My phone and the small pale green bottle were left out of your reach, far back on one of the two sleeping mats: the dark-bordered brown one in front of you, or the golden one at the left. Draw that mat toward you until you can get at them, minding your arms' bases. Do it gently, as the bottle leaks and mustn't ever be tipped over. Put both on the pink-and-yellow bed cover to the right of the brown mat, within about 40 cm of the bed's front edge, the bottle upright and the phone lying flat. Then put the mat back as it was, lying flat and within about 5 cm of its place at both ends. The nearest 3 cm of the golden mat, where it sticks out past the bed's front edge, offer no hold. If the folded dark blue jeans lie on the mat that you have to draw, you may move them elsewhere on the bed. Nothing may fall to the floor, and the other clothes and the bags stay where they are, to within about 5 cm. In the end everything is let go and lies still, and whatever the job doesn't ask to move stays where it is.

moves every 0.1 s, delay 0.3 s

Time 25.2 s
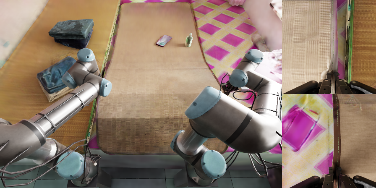C557 R631718389501600501400501501009 L434717394500600500400500502008

R500485493 L500485492
R501485493 L501485492
R501484493 L501485492
R501484493 L501485493
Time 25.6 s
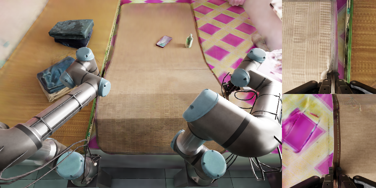C557 R631715388501600501400500501009 L434714392500600501400500502008

R500484493 L500485493
R500485493 L500485493
R500485493 L500485493
R500485492 L500485492
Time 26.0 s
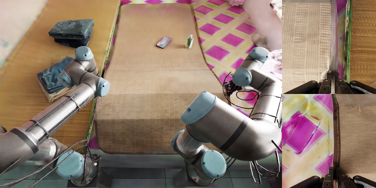C557 R631711385500600501400500501009 L434710390500600501400500502008

R500485492 L500485491
R501486491 L500486491
R501486490 L500486490
R501487489 L500487489
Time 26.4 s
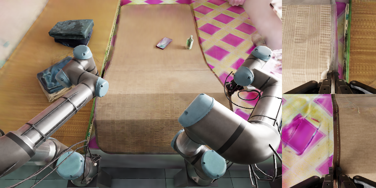C557 R631708383501600501400501501009 L434707388500600501400500502008

R500488489 L500488489
R500490489 L500490490
R500492491 L500492491
R500493492 L500493492
